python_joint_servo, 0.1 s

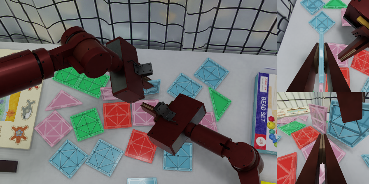R joints 132 -94 -97 -61 61 50 -74, 498 -35 40, 52 75 -41, 82 -57 0, 0. L joints -25 107 -149 44 43 45 32, 552 -33 77, 11 -52 -85, -98 -21 1, 6. Camera 149 -34 917, 41 2 -91, 6 -100 0
right.servo_j([2.304, -1.646, -1.688, -1.065, 1.057, 0.874, -1.291])
right.gripper.move(0.000)
left.servo_j([-0.441, 1.870, -2.608, 0.775, 0.747, 0.793, 0.557])
left.gripper.move(0.006)

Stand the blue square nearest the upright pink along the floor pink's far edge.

right.servo_j([2.307, -1.648, -1.689, -1.063, 1.056, 0.879, -1.287])
left.servo_j([-0.435, 1.868, -2.619, 0.756, 0.737, 0.815, 0.600])
left.gripper.move(0.000)
